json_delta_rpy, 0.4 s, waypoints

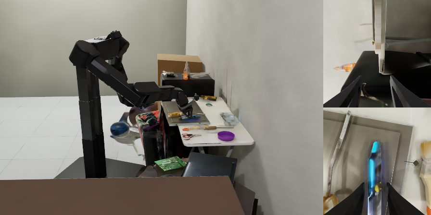R 524 118 158, 34 25 -91, 60 -80 1, 35. L 169 388 128, 94 35 0, 0 0 -100, 44. Camera 1000 -1660 884, -33 88 -34, 94 35 0

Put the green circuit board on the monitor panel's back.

{"right": {"position": {"x": -4.7, "y": -1.7, "z": 15.0}, "rotation": {"roll": 0.6, "pitch": -0.1, "yaw": -1.1}, "grip": 0.36}, "left": {"position": {"x": 0.9, "y": -0.2, "z": 0.4}, "rotation": {"roll": -0.2, "pitch": 0.2, "yaw": 0.1}, "grip": 0.45}}
